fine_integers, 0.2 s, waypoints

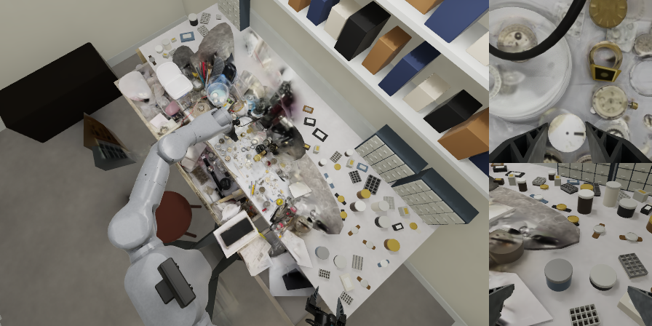R 371 -393 204, 78 32 -54, 40 -92 4, 82. L 518 438 13, 21 0 -98, -3 -100 0, 27. Camera 262 -3 1187, 17 22 -96, 79 -61 0
37058,-39327,20429,-25646,-5564,-14097,8217,51756,43774,1260,31219,-509,3334,2724

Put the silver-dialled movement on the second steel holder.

37058,-39327,20430,-25646,-5564,-14097,8217,51694,43724,2851,31211,-456,3329,2106
